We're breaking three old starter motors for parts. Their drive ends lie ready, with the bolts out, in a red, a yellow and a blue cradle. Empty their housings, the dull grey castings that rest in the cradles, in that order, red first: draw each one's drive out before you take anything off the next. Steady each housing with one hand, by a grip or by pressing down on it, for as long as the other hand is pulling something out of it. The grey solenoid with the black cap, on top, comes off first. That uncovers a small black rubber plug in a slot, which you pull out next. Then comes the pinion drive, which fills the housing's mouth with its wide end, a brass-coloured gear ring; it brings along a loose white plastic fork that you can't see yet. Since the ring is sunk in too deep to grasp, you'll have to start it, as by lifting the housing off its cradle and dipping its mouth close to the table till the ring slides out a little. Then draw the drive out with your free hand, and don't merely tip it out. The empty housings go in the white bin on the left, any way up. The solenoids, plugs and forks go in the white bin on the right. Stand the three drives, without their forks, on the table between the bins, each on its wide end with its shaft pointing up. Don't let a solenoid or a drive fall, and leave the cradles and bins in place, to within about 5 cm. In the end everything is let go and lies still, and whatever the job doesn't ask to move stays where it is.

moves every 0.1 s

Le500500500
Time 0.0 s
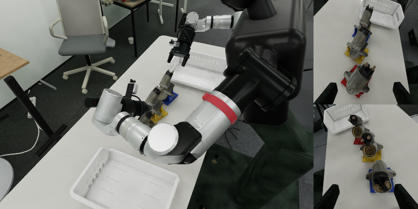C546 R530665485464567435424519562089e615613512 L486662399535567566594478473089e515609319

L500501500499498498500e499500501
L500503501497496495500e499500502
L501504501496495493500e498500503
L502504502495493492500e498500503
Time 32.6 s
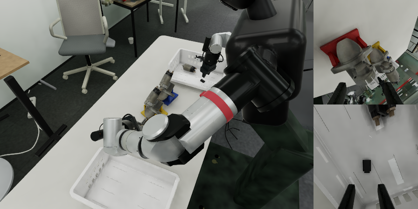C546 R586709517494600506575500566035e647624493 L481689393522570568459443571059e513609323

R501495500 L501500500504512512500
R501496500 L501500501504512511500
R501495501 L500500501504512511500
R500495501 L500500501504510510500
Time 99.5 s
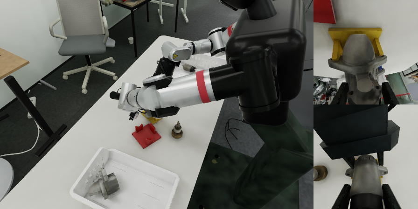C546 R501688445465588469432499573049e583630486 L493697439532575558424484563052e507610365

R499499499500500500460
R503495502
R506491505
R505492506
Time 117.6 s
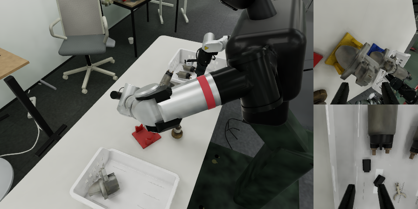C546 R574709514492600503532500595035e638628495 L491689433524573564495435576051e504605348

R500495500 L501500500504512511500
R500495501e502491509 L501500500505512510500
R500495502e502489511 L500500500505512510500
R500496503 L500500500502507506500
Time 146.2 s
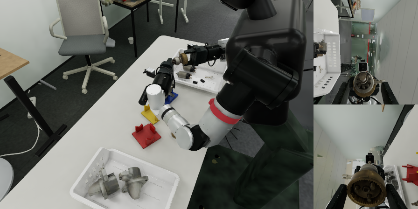C546 R539646472407500463500600500062e657623485 L522647462528494596491401496050e540642349

L504501506
L503501506
L503501505
L503501505
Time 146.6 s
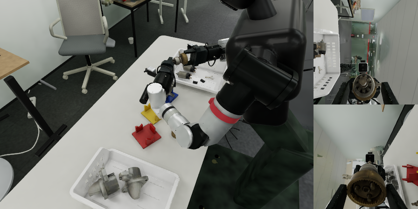C546 R539646472407500463500600500062e657623485 L523647464528494596491401496050e540642351

L503502504e495498500
L503501504e494497499
L502502503
L502501503
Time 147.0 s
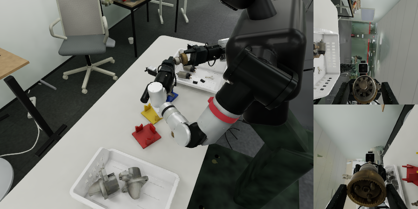C546 R539646472407500463500600500062e657623485 L524647466528494596491400496050e538641351

L502501503
L502501504
L502501505
L502501505
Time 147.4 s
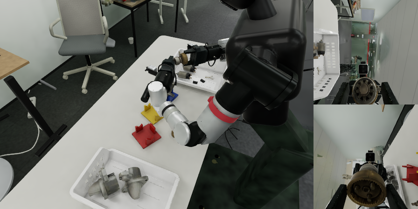C546 R539646472407500463500600500062e657623485 L524648467528494596491401496050e538641352

L503500504
L502501503
L502501502499500500460
L501501501499500500460e495498498
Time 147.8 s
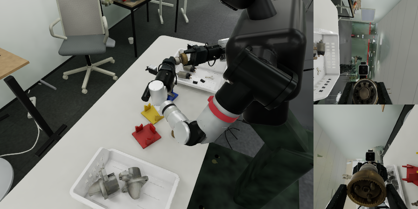C546 R539646472407500463500600500062e657623485 L524648468528494596491401497032e538641353

L501500500500500500464
L501500500500500500474
L501500500500500500474
L501500500500500500474
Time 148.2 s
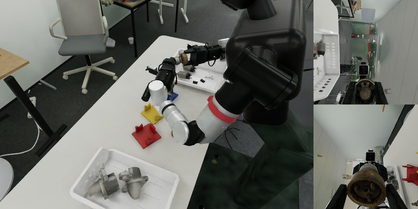C546 R539646472407500463500600500062e657623485 L524648468528494596491401497028e537641352

hold
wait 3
R500501500500500500517
R500501500500500500517
R500500500500500500514
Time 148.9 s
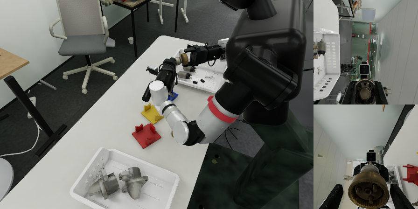C546 R539646472407500463500600500077e657623485 L525648468528495596491400497028e537641352

L498499500
L498499500
L498498500
L499498500
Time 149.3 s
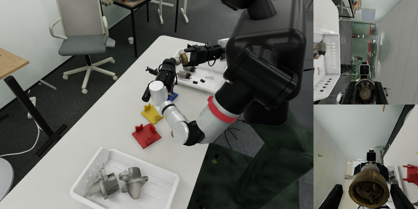C546 R539646472407500463500600500077e657623485 L525648468528494596491400497028e537641352

R500501501523500508500
R500501501545500516500
R500499500549501519500
R500499500549501519500
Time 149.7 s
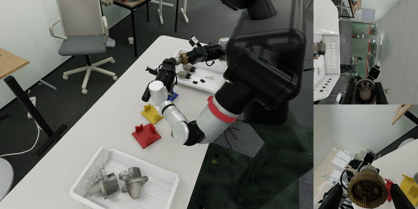C546 R539646472407501463478579558077e657627479 L525648468528494596491400497028e537641352

R500499500549500519500
R500498501550500519500
R496493500534500510500
R493488499517499500500
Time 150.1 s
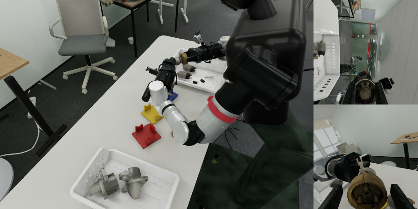C546 R538645472407504464466529590077e656629474 L525648468528494596491400497028e537641352

R495489498511498497500
R496490496512498497500e502488521
R495489496514498497500e501484525
R495490497512498498500
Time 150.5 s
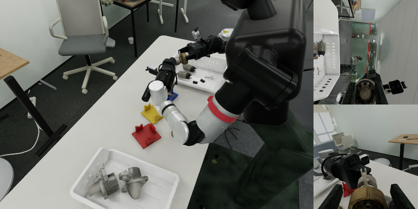C546 R536640471408514464466514593077e657623484 L525648468528494596491400497028e537641352

R495490497512497497500
R494489497513497497500
R495489496512497498500
R494494494507498499473
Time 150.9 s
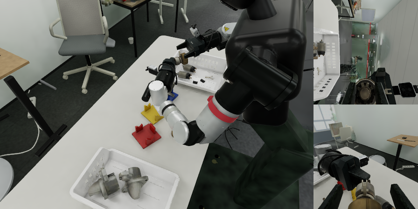C546 R533636471409522465465501594072e654614497 L525648468528494596491400497028e537641352

R492498494503498499473
R491498495501499500484
R495498497501499500460
R499500498500499500460
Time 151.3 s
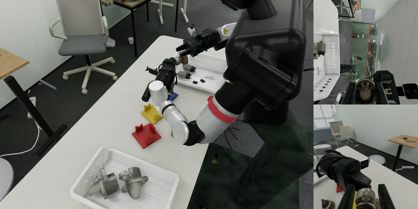C546 R531635469409522464463500593027e651610502 L525648468528494596491400497028e537641352

R500500499500500500464
R500501500500500500483
R500501500500500500493
R500501500500500499493
